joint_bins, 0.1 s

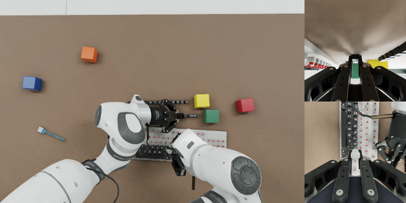R joints 44 -13 -6 -143 22 144 -63, 365 -56 127, 2 35 -94, 100 -6 0, 15. L joints -23 29 -22 -112 -85 149 -52, 490 -104 17, 1 -82 -57, 100 1 0, 13. Camera 457 4 867, 11 0 -99, -1 -100 0

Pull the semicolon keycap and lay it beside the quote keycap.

128 128 128 128 128 128 128 0 128 128 128 128 132 127 125 80
